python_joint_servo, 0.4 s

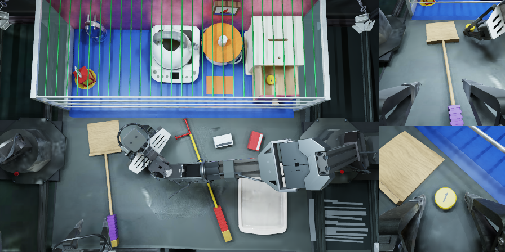R joints 6 43 -9 -71 38 101, 48 153 12, 51 60 -62, 76 -65 -1, 54. L joints -57 25 4 25 109 -151, -197 241 112, 81 3 -58, 3 -100 -2, 53. Camera -1 -7 853, 9 -2 -100, 0 -100 2
right.servo_j([0.113, 0.747, -0.155, -1.237, 0.665, 1.758])
right.gripper.move(0.054)
left.servo_j([-0.991, 0.433, 0.078, 0.433, 1.894, -2.639])
left.gripper.move(0.053)

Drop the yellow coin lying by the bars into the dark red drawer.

right.servo_j([0.113, 0.753, -0.154, -1.246, 0.660, 1.769])
right.gripper.move(0.014)
left.gripper.move(0.054)
